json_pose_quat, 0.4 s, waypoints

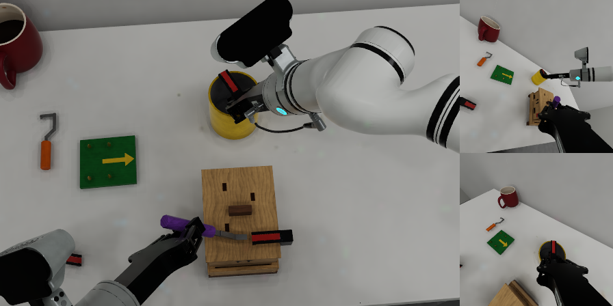R 483 -20 80, 41 28 -87, 57 -82 0, 23. L 278 66 158, 64 -52 -56, -3 -75 66, 14. Camera 101 35 795, 39 -4 -92, -9 -100 0
{"right": {"position": [0.483, -0.020, 0.080], "rotation": [0.075, -0.923, -0.288, -0.246], "gripper": 0.023}, "left": {"position": [0.278, 0.066, 0.158], "rotation": [0.337, 0.877, 0.107, 0.325], "gripper": 0.014}}

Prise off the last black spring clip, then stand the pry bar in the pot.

{"right": {"position": [0.482, -0.019, 0.103], "rotation": [0.076, -0.923, -0.287, -0.246], "gripper": 0.022}, "left": {"rotation": [0.336, 0.877, 0.107, 0.325], "gripper": 0.000}}
